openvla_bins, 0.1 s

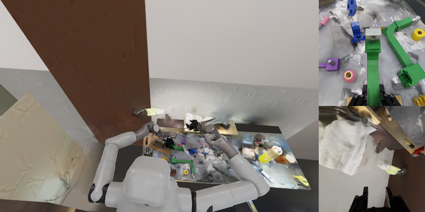R 232 133 1095, -36 -13 92, -76 61 -21, 35. L 121 348 1199, 64 68 36, -39 69 -61, 22. Camera 1193, 2 -65 -76

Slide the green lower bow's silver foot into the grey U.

128 128 128 128 128 128 124 127 128 129 128 128 128 63
